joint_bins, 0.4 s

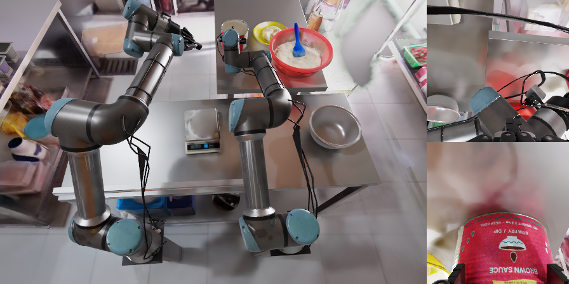R joints 93 -26 40 -153 -101 10, 1019 -163 166, 75 -15 -64, 19 98 0, 88. L joints 74 -54 58 -118 -136 60, 763 27 347, 8 -77 -63, 100 9 2, 1. Camera -113 -4 1056, 48 -1 -88, -5 -100 -2

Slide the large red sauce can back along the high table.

128 130 123 132 128 130 255 128 128 128 129 128 128 1
